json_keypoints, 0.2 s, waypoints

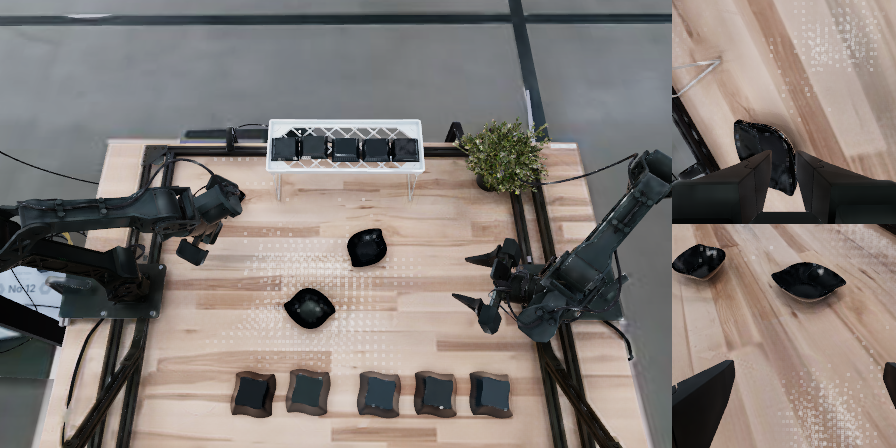R -2 -251 115, 35 79 -51, 91 -41 0, 79. L 141 263 89, 44 -15 -88, -77 44 -46, 18. Camera -303 10 1049, 41 0 -91, 0 -100 0
{"right": {"points": [-44.7, -345.8, 175.6, -47.6, -231.0, 114.9, 43.0, -271.9, 114.8]}, "left": {"points": [87.5, 280.3, 195.1, 126.2, 271.2, 80.3, 155.5, 254.4, 97.8]}}

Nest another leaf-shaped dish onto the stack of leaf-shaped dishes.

{"right": {"points": [-44.9, -345.7, 175.8, -47.9, -230.8, 115.1, 43.0, -271.9, 114.8]}, "left": {"points": [94.9, 215.1, 214.3, 98.8, 211.0, 92.9, 131.2, 191.7, 100.7]}}
